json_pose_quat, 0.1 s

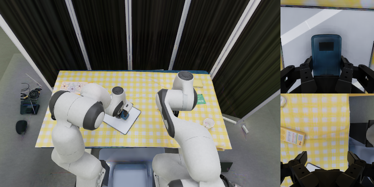R 323 -251 303, -3 -1 -100, -100 1 3, 85. L 401 89 42, 0 0 -100, -90 44 0, 52. Camera -152 -47 1243, 53 0 -85, 4 -100 2
{"right": {"position": [0.323, -0.251, 0.303], "rotation": [0.017, 0.702, -0.711, -0.007], "gripper": 0.085}, "left": {"position": [0.401, 0.089, 0.042], "rotation": [0.001, 0.528, -0.849, -0.001], "gripper": 0.052}}

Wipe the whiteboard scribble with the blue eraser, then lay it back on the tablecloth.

{"left": {"position": [0.401, 0.089, 0.034], "rotation": [0.001, 0.528, -0.849, 0.000], "gripper": 0.012}}
